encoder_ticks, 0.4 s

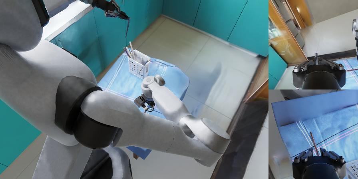R joints -16 43 -55 102 -52 12 -58, 382 -132 123, 18 17 -97, 19 96 20, 25. L joints 18 -38 6 -81 -28 2 62, 587 136 472, 30 -86 -42, -93 -17 -32, 6. Camera -116 -389 1136, 45 31 -84, 57 -82 0
1866,2535,1419,3212,1461,2186,1390,25,2250,1610,2116,1124,1724,2072,2748,6

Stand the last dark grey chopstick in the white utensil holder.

1856,2554,1370,3234,1349,2168,1371,26,2261,1582,2085,1163,1644,2117,2730,0
